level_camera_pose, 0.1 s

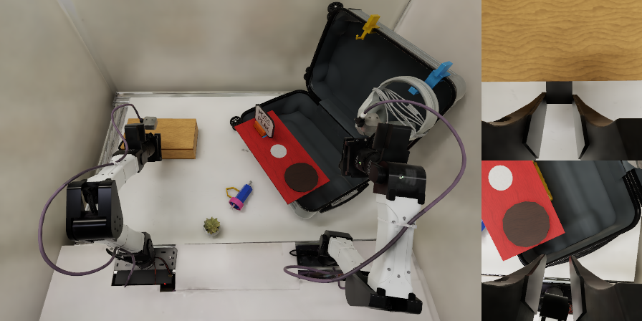R 313 642 380, -4 71 71, 100 0 5, 29. L -319 863 554, -1 70 71, 100 0 1, 30. Camera 950, 1 86 52, 100 -2 0
R578661345496571571600500505029 L420716388499570571600500501030

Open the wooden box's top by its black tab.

R578661345496571571600500505030 L420698394499561580600501501024
